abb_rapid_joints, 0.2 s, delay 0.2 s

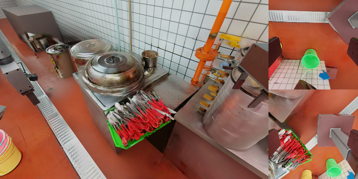R joints -10 51 56 -105 97 140 157, 383 -391 459, 0 1 -100, -100 2 0, 84. L joints -151 -64 122 -117 -81 140 -30, 426 421 406, -1 0 -100, -68 -73 0, 84. Torso joints 140. Base. Head 0 43. Camera 57 0 777, 74 0 -67, 0 -100 0
T_ROB_R: MoveAbsJ [-9.6,51.4,55.9,-105.2,96.6,139.5,156.9], vmax, fine, tool0;
T_ROB_R: g_MoveTo 84.0;
T_ROB_L: MoveAbsJ [-150.7,-63.9,121.6,-116.8,-80.9,139.6,-29.8], vmax, fine, tool0;
T_ROB_L: g_MoveTo 84.0;
Set_torso [140.0];
Set_base [0.0,0.0,0.0];
Set_head [0.0,42.9];

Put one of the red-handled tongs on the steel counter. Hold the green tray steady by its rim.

Set_base [12.5,-5.5,2.3];
